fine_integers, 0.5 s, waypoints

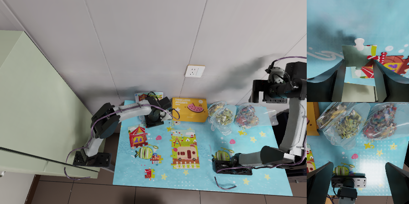R 273 -443 324, 49 0 -87, 2 -100 1, 87. L 227 91 44, 2 -4 -100, -96 -27 -1, 45. Camera -126 46 1001, 47 2 -88, 6 -100 1
27336,-44288,32357,30332,364,7883,8700,22702,9133,4448,24927,-18839,620,4466

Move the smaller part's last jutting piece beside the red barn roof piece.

27330,-44271,32361,30342,355,7887,8700,17977,7424,7255,24708,-19190,477,0
